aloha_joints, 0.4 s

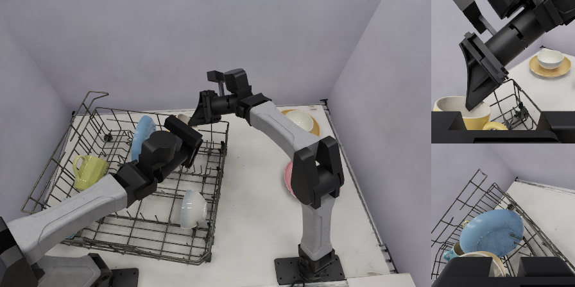R joints 24 116 101 -19 -47 20, 413 27 216, 22 90 -38, 61 -43 -67, 3. L joints -47 78 59 0 -12 7, 323 21 226, 79 -53 -32, -60 -78 -18, 29. Camera -105 -21 844, 57 -3 -82, -6 -100 0
[-0.820, 1.366, 1.023, 0.008, -0.215, 0.120, 0.39, 0.419, 2.017, 1.761, -0.330, -0.817, 0.358, 0.04]

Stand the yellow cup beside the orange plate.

[-0.831, 1.319, 1.000, -0.032, -0.228, 0.113, 0.38, 0.419, 2.017, 1.760, -0.316, -0.820, 0.371, 0.00]
